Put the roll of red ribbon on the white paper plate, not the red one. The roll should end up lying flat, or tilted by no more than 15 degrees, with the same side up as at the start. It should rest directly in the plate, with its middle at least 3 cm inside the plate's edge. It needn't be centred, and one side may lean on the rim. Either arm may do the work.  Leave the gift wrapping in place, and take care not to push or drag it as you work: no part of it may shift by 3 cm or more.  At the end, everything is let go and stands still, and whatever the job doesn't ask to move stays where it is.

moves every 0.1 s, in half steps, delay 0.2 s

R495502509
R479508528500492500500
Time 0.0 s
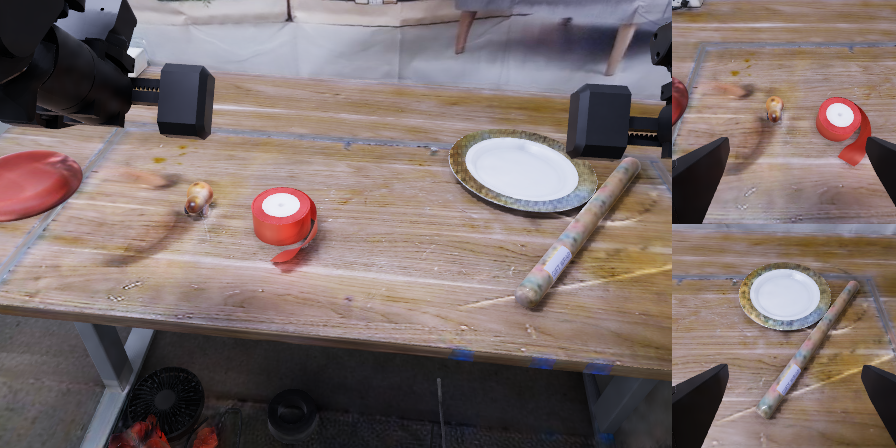C541 R577566359509564577599499489085 L452568369507566575600500490087

R453516557500484500500
R426526582498476500500
R397540597498472500500
R371554603498468500500
R345568602498464500500
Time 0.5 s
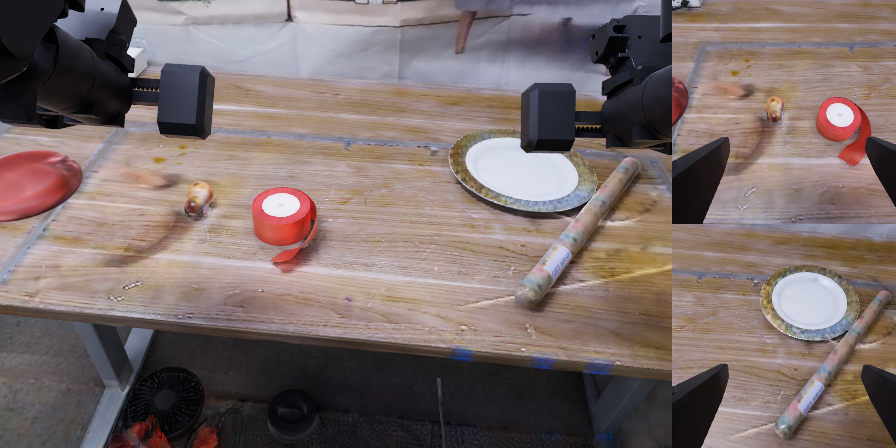C541 R563573374498565576600499504085 L452568369507566575600500490086

R324584590498462500500
R310596571498462500500
R308604549498464500500
R316604528498466498500
R332598508498468498500
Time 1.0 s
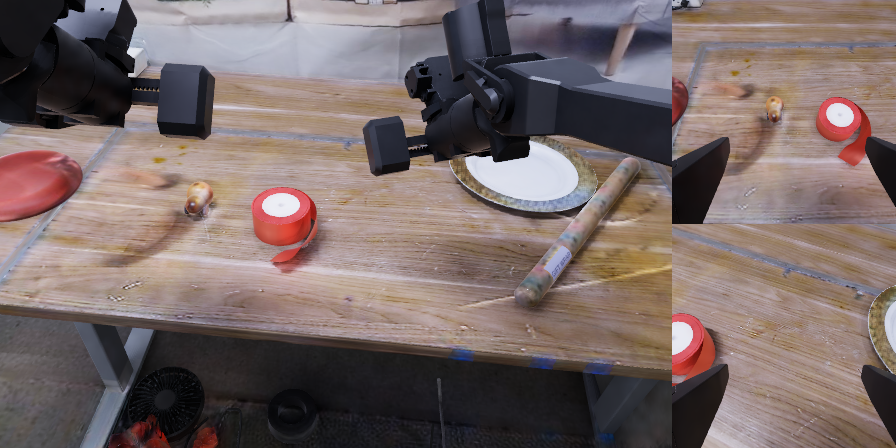C541 R520596394474567570593499536085 L452568369507566575600500490086

R357588494498474500500
R392568488498482500500
R437540492500488500500
R478514498
R496502500
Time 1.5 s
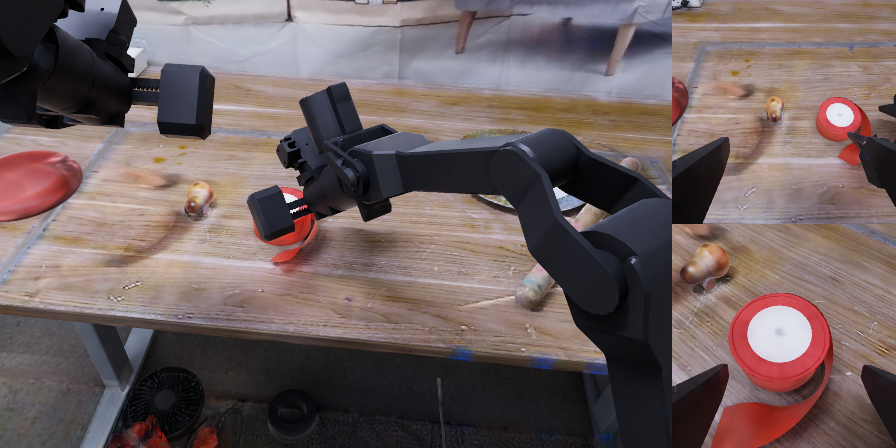C541 R488616392461569561584499554085 L452568369507566575600500490086

hold
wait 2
R498508502
R496516504
R496520504
R496520504
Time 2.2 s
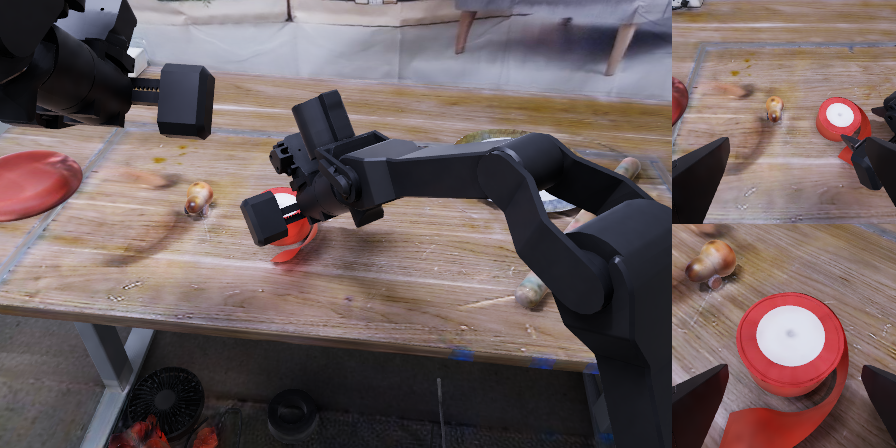C541 R488618393461568562584499554085 L452568369507566575600500490086

R496516502
R496514504
R496512504
R497512506
R497510506
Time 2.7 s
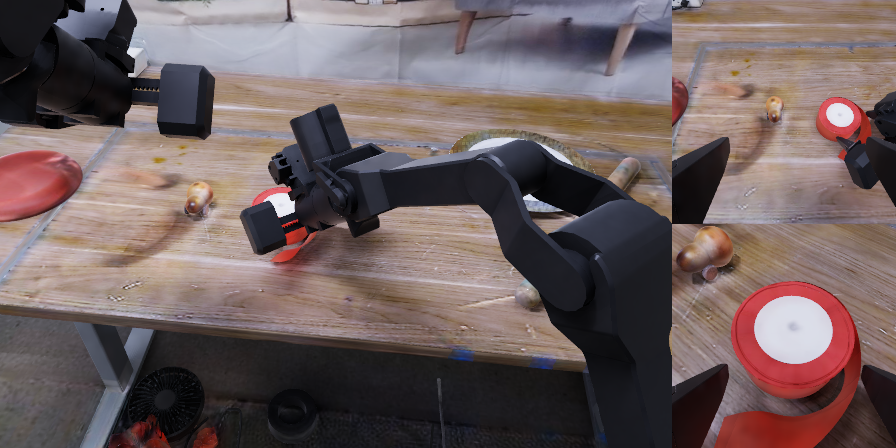C541 R487622394461568562584499554085 L452568369507566575600500490086

R496508504
R496508504
R496508504
R498510504
R498506504
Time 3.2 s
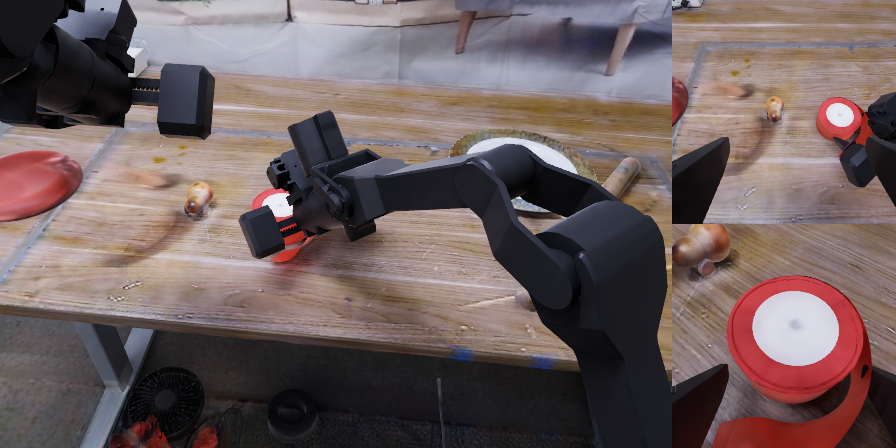C541 R486624395461568562584499554085 L452568369507566575600500490086

R496506504
R494506505
R497506506
R497506506
R497506506
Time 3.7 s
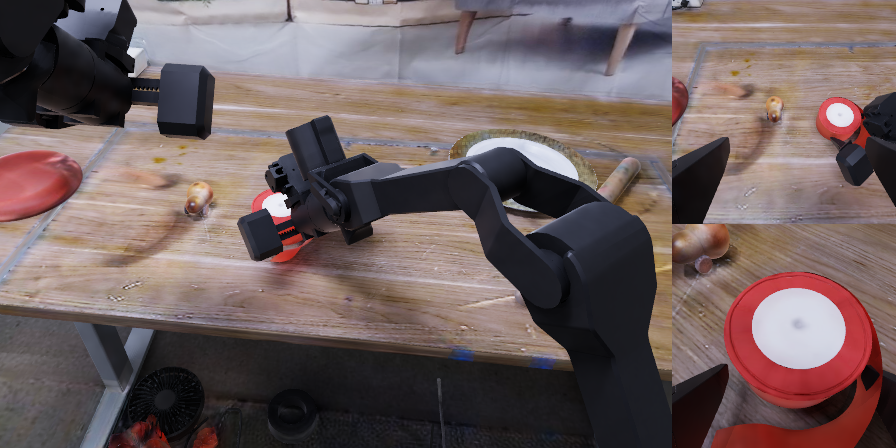C541 R486626396461568562584499554085 L452568369507566575600500490086

R497506506
R498504504500500500460
R500500502500500500460
R500502500500502500460
R500500500500502502460
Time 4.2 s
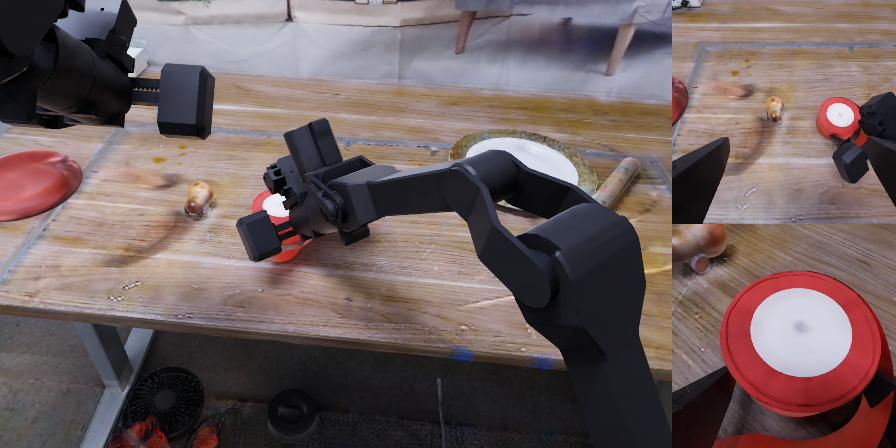C541 R485627397461568562584499554073 L452568369507566575600500490086

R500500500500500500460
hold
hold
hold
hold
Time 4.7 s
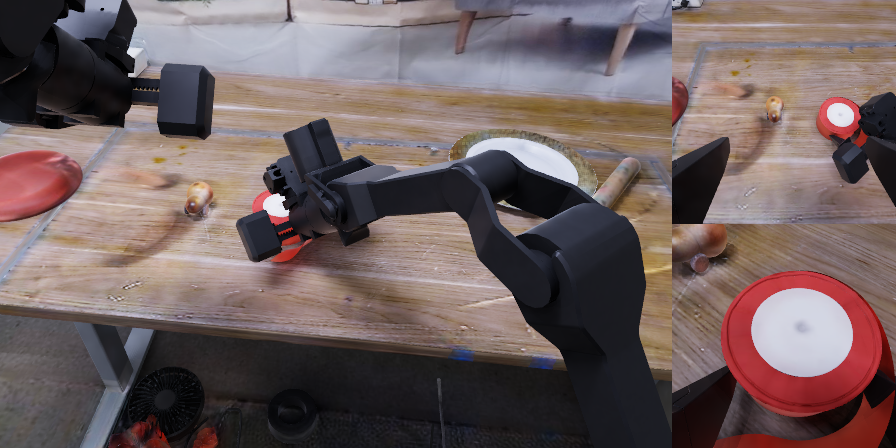C541 R485627397461568562584499554073 L452568369507566575600500490086

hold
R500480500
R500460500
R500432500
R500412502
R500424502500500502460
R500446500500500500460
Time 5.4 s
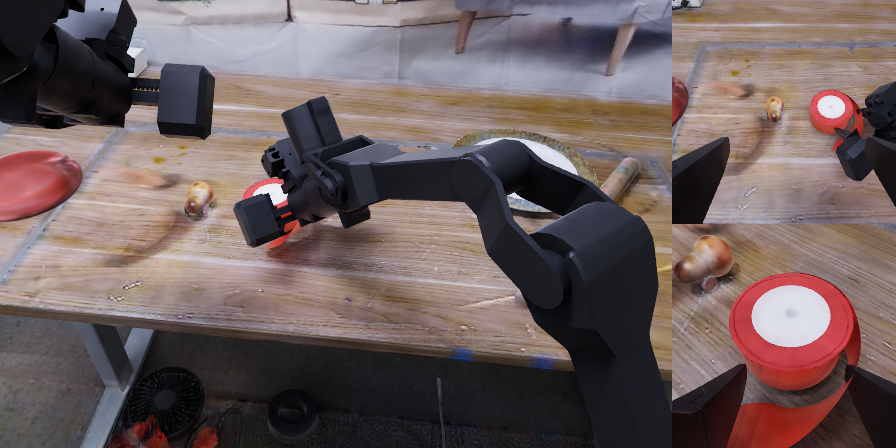C541 R485616397461568562584499554040 L452568369507566575600500490086

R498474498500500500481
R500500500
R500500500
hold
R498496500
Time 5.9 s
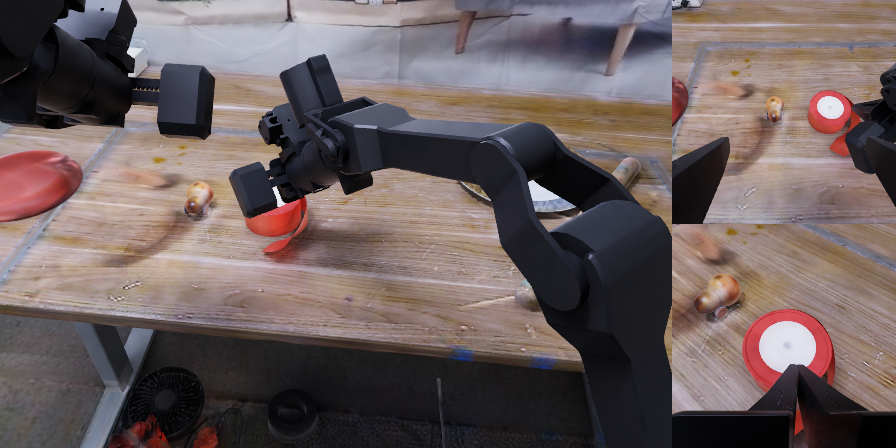C541 R485610397461568562584499554000 L452568369507566575600500490086

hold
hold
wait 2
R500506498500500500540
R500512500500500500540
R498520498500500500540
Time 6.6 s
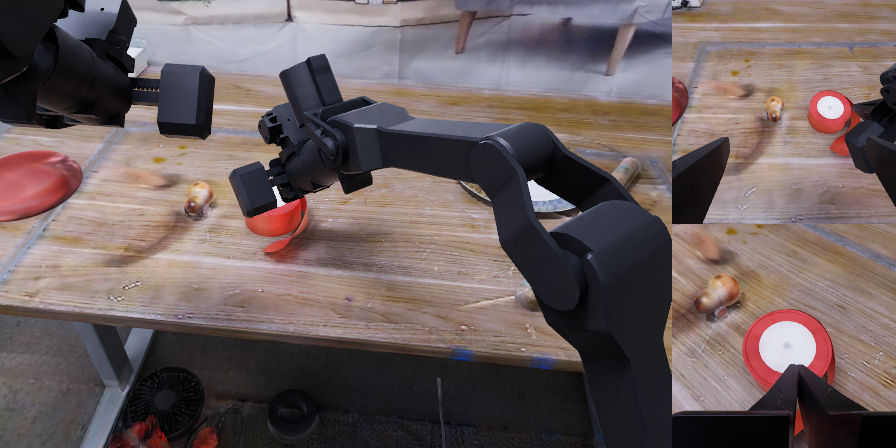C541 R485609398461568562584499554008 L452568369507566575600500490086

R498516498500500500540
R500514498500500500539
R498512498500498500526
R498512498500498500505
R498512498
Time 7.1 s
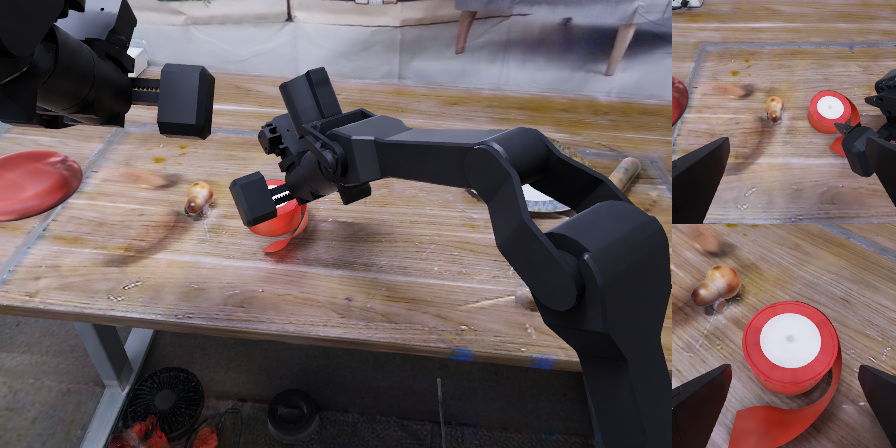C541 R484613397461568562584499554087 L452568369507566575600500490086

R498512498
R498510498
R500512500
R498512500
R500512498
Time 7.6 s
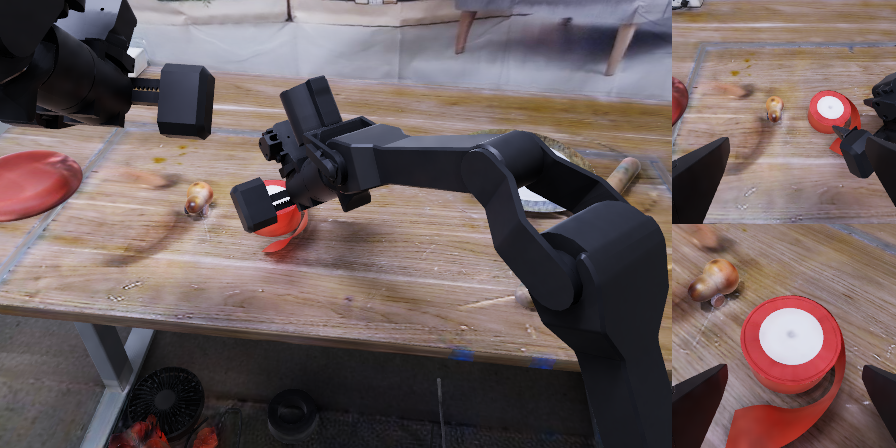C541 R484615397461568562584499554085 L452568369507566575600500490086

R498510498
R498512498
R500510500
R498510498
R500506498
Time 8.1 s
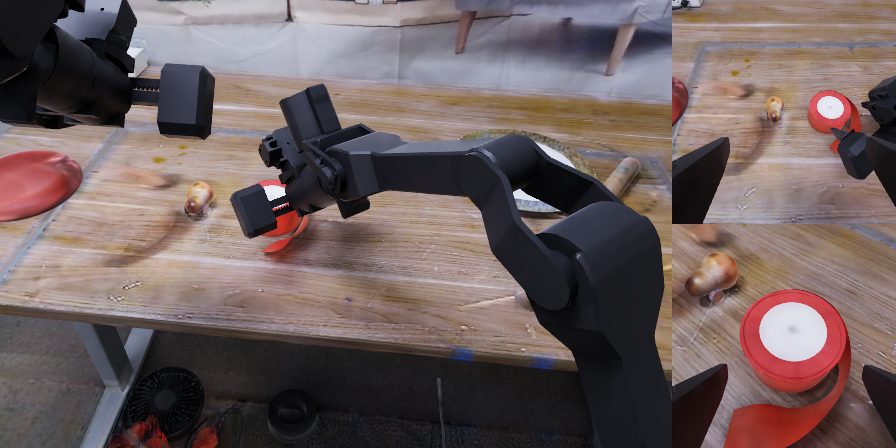C541 R484617397461568562584499555085 L452568369507566575600500490086

hold
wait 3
R498510504
R497516506
R493518509
R495516509
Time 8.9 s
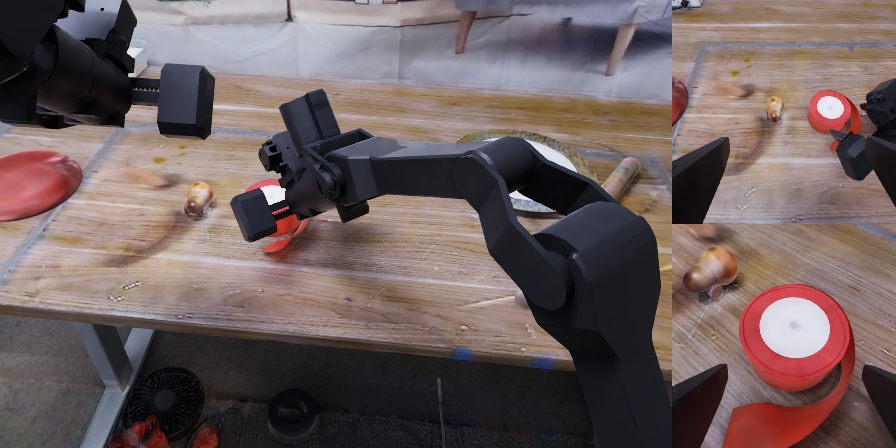C541 R484620397461568562584499555085 L452568369507566575600500490086

R495512507
R495510507
R495508507
R495506507
R495508507
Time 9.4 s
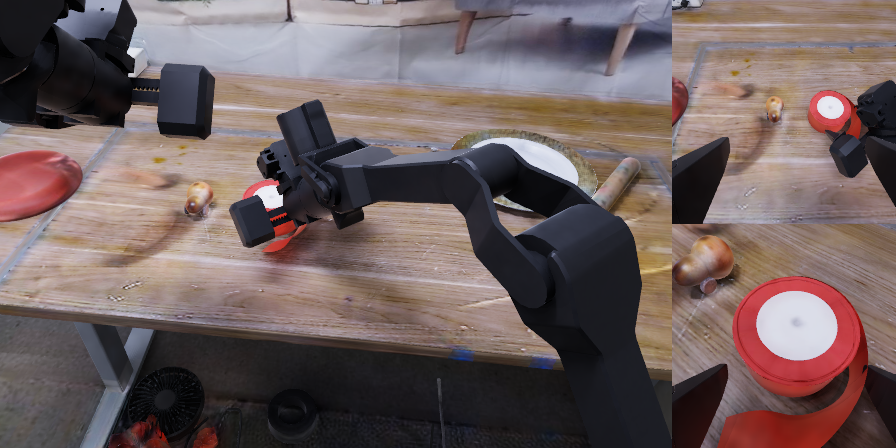C541 R483623399461568562584499555085 L452568369507566575600500490086

R495508507
R495504507
R497506506
R496504504
R496504504
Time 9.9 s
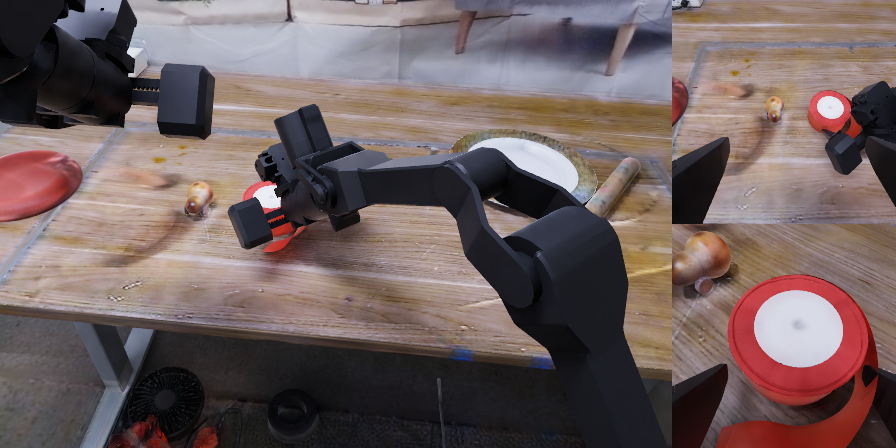C541 R482625400461568562584499555085 L452568369507566575600500490086

R497504506
R497506506
R495504507
R493504507
R495504507
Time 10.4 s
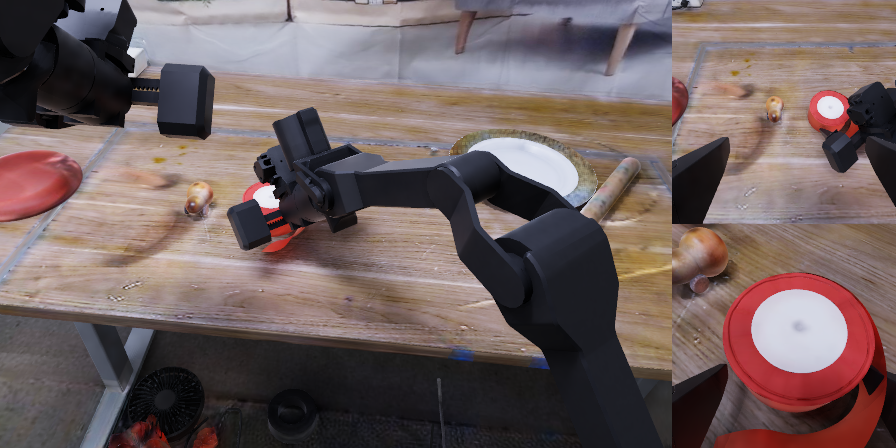C541 R481627402461568562584499555085 L452568369507566575600500490086

R496504504
R498500502500500500460
R500498500500500500460
R500498500500500500460
R500500500500500500460
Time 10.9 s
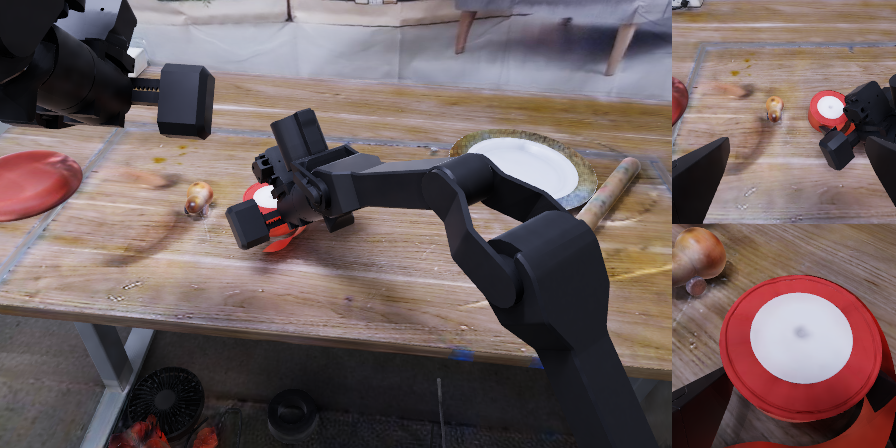C541 R480627402461568562584499555075 L452568369507566575600500490086

R500500500500500500460
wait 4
R500480500
R500460500
R500430500
R498410502
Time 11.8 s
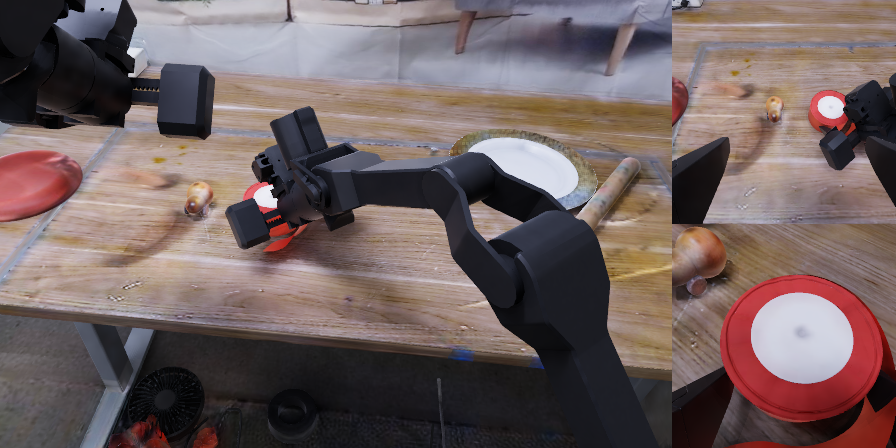C541 R481625402461569561584499555075 L452568369507566575600500490086

R500422502
R500442500
R498474498
R498490500
hold
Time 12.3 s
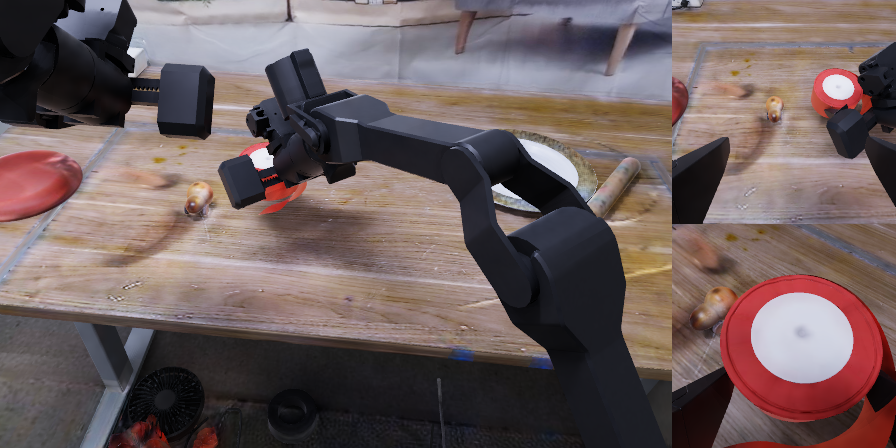C541 R480609403461569561584499555075 L452568369507566575600500490086

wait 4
R519500514500504500490
R575508551500516500490
R652516594500532500490
R725522619500544500490
R777524619500552500490
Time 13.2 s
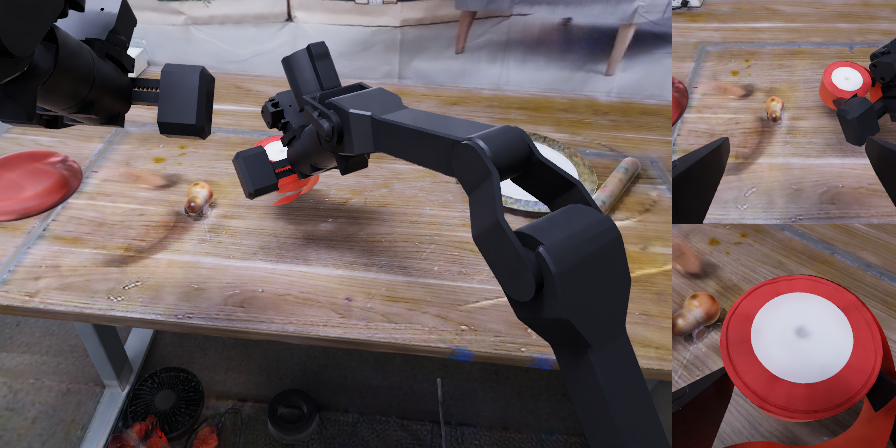C541 R494610412467569565589499546075 L452568369507566575600500490086

R805528599500556500490
R808528568500556500490
R781524537500550500490
R722520510500538500490
R635512499500522500490
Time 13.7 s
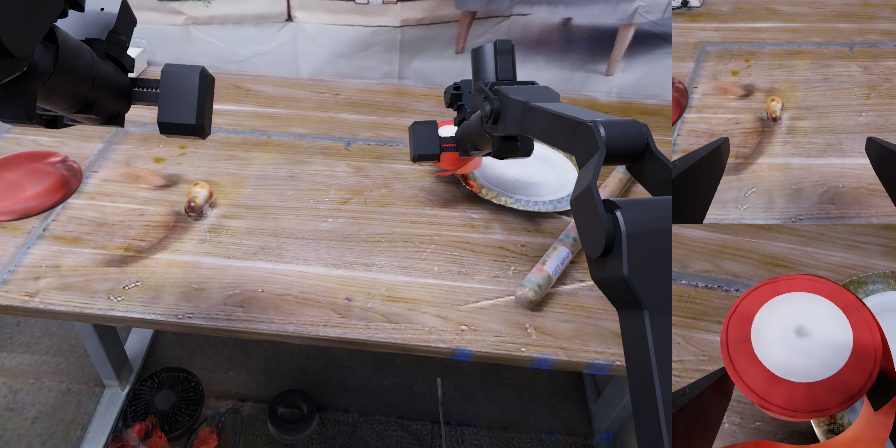C541 R568617433500569573600499500075 L452568369507566575600500490086

R550506499500508500490
R504500502
R494500501
hold
hold
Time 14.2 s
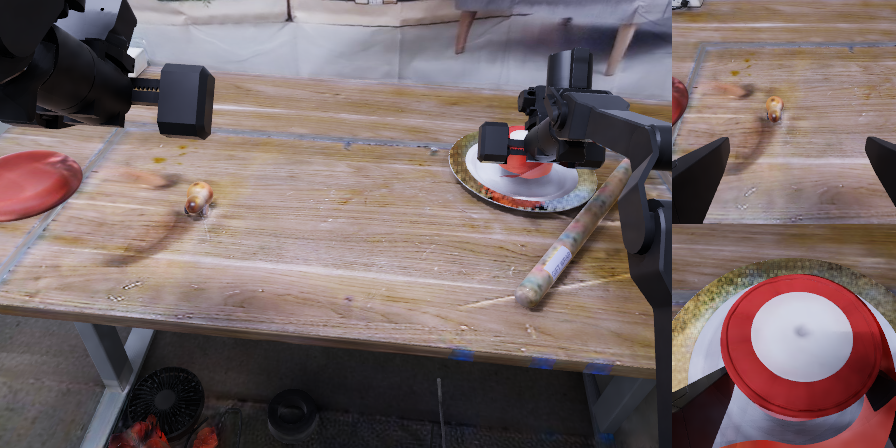C541 R584619433507569572600499491075 L452568369507566575600500490086

hold
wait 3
R500506500
R498512500
R500512500
R500512500
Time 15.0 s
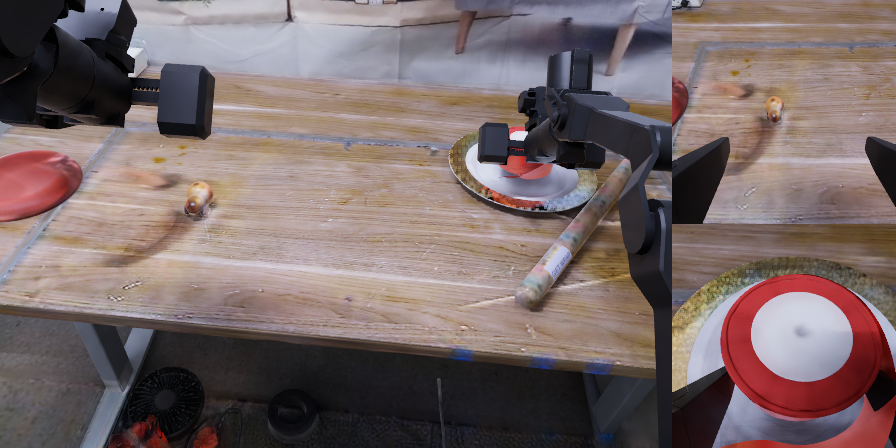C541 R584620433508569572600499490075 L452568369507566575600500490086

R500510500
R500510500
R500510500
R500508500
R500508500
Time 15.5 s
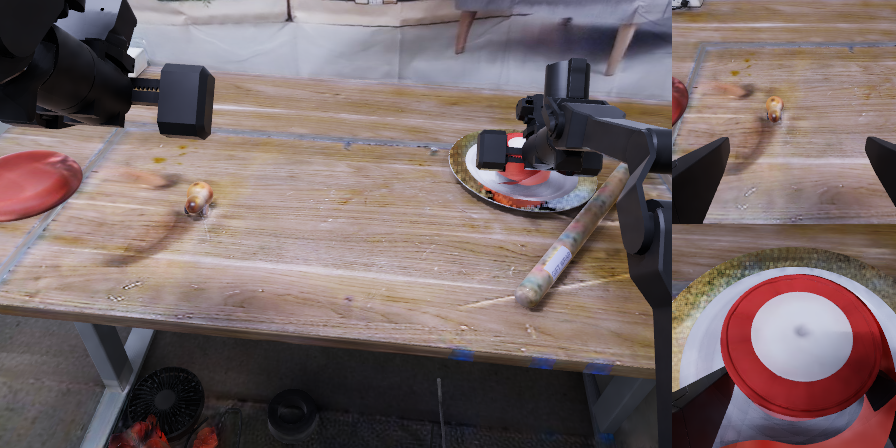C541 R584623433508569572600499490075 L452568369507566575600500490086

R500510500
R500510500
R500508502
R500510500
R500510500
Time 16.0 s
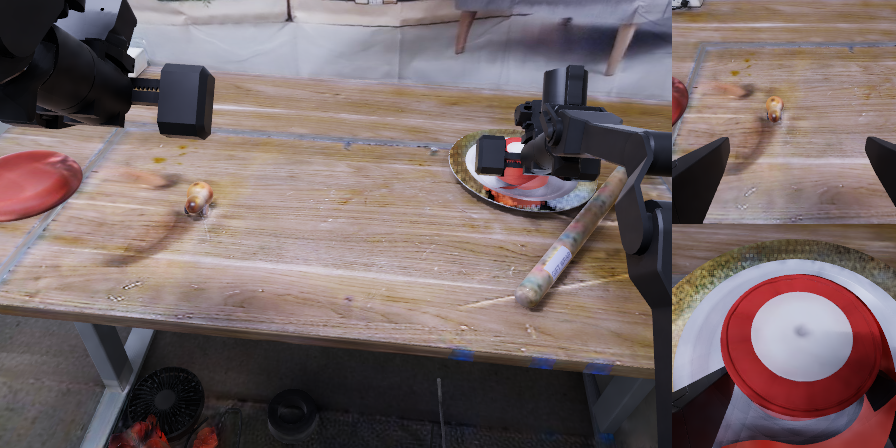C541 R584625433508569572600499490075 L452568369507566575600500490086

R500508500
hold
hold
hold
hold
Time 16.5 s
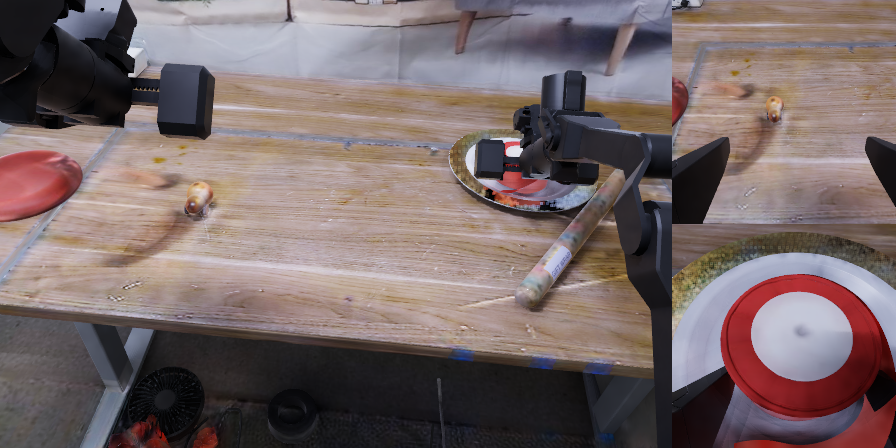C541 R584626433508569572600499490075 L452568369507566575600500490086

R500500500500500500514
R500500500500500500511
R500500500500500500511
hold
hold
hold
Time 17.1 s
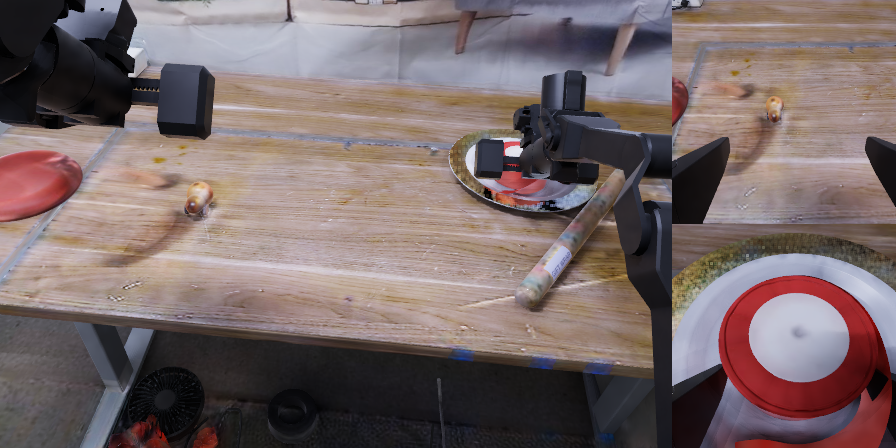C541 R584626433508569572600499490086 L452568369507566575600500490086

hold
R499490486
R497484472
R495458450
R493436432
R493422430
R494420434
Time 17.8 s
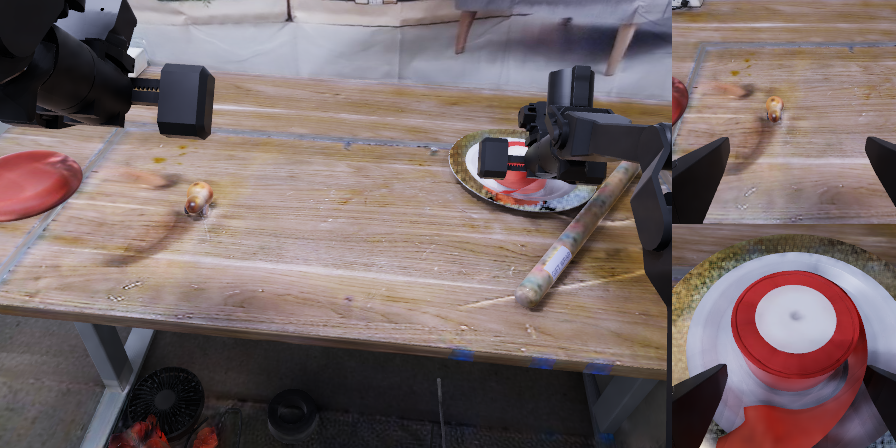C541 R583618424508569572600499490086 L452568369507566575600500490086

R496454462
R499484488
hold
hold
hold
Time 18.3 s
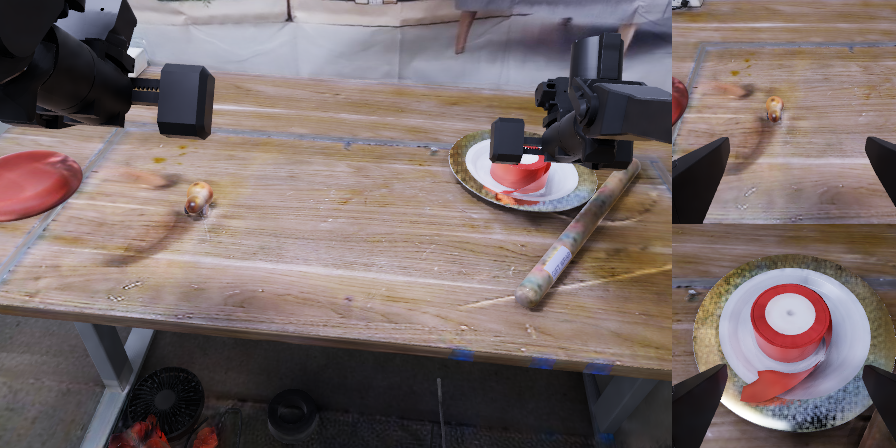C541 R582608416508568573600499490086 L452568369507566575600500490086

hold
hold
hold
hold
hold
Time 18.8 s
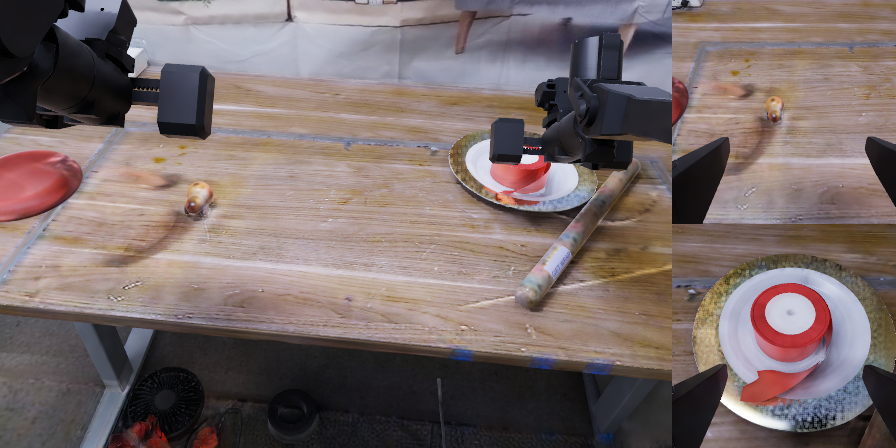C541 R582607416508568573600499490086 L452568369507566575600500490086

hold
hold
hold
hold
hold
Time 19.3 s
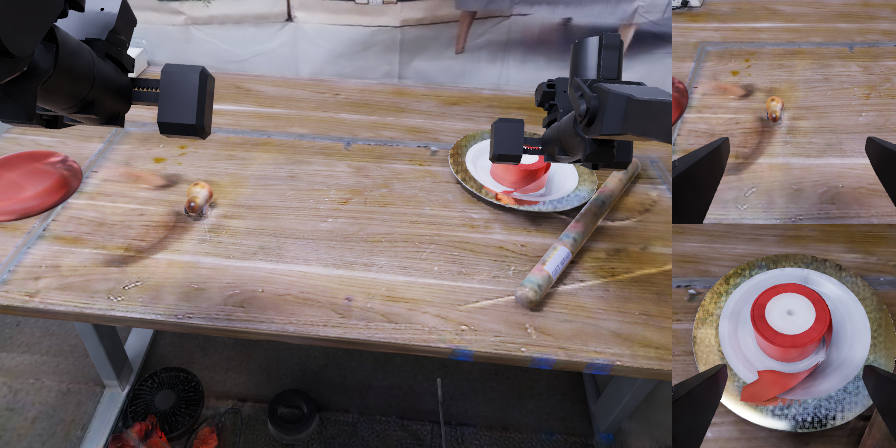C541 R582607416508568573600499490086 L452568369507566575600500490086

hold
hold
hold
hold
hold
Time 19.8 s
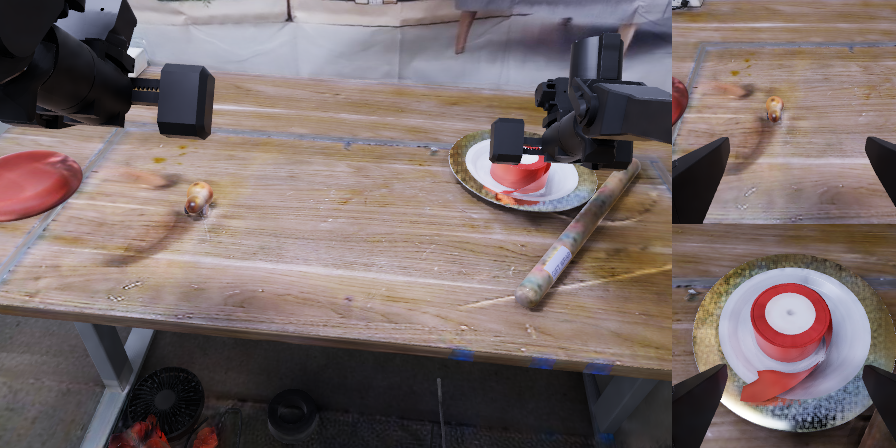C541 R582607416508568573600499490086 L452568369507566575600500490086

done
